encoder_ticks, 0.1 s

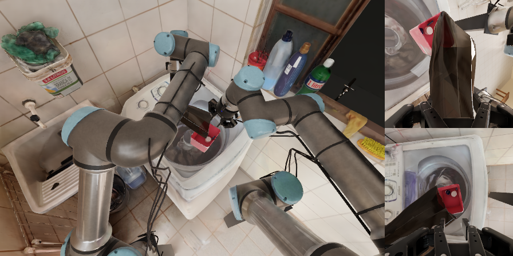R joints 81 -124 130 -110 -82 -118, 340 -186 433, 25 9 -97, -91 -33 -26, 36. L joints 45 -49 49 -54 -101 -128, 477 -66 408, -54 28 -79, -83 -3 56, 72. Camera -19 84 1081, 48 -21 -85, -40 -91 0
2967,642,3522,802,1110,701,36,2557,1485,2611,1433,900,588,72

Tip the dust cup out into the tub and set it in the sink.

2967,642,3522,802,1110,701,36,2593,1458,2650,1399,898,522,32
